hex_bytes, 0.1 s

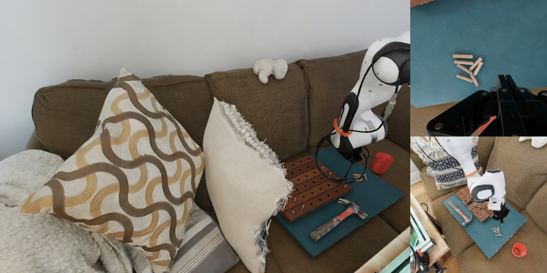R 717 765 869, 37 93 7, -23 2 97, 4. Camera 880, 3 60 80, 100 -5 0

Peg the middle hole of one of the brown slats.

8448027D78018687EAFFF
